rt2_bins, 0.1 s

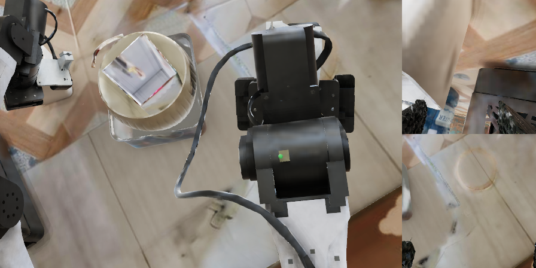R 374 -193 297, 56 -1 -83, 0 -100 1, 93. L 458 356 134, -1 61 -79, -92 -31 -23, 62. Camera 146 -198 861, 28 21 -93, 6 -98 -20

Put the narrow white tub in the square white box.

0 128 128 128 128 128 128 0 128 128 128 127 128 128 87
